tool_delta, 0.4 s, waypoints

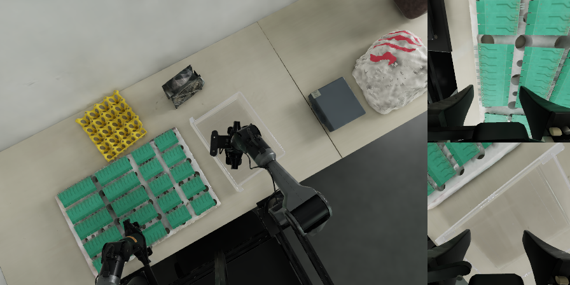R 66 970 131, -14 99 -1, 7 2 100, 82. L -252 1027 -193, 11 99 -1, -51 6 86, 72. Camera 1111, 0 99 15, 100 0 0

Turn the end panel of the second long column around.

R500500499499502500501 L498497503500499498499
